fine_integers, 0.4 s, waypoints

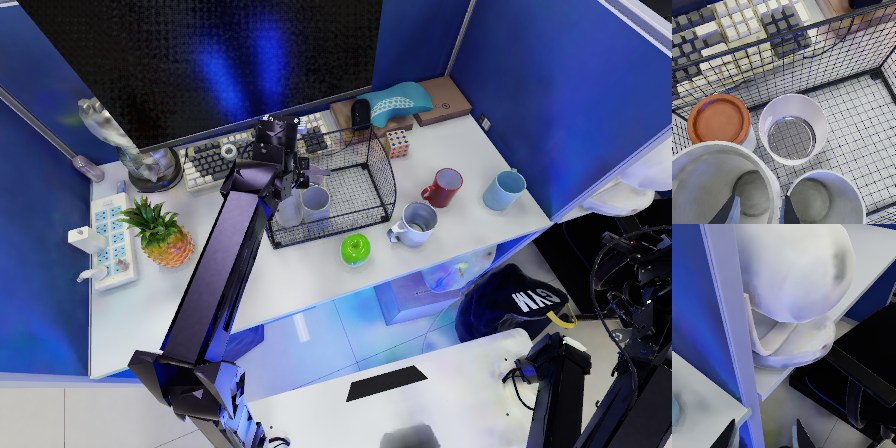R 160 -471 278, 65 -70 -31, -73 -68 1, 24. L 486 109 230, 65 -20 -74, -30 -96 0, 19. Camera 67 120 773, 44 -11 -89, -24 -97 0
15962,-47147,27808,20335,-8821,14749,2356,48611,10910,23021,28014,-4249,10907,1876

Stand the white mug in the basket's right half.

15962,-47147,27808,20343,-8838,14731,2350,48051,10925,23773,28069,-4237,10798,1944
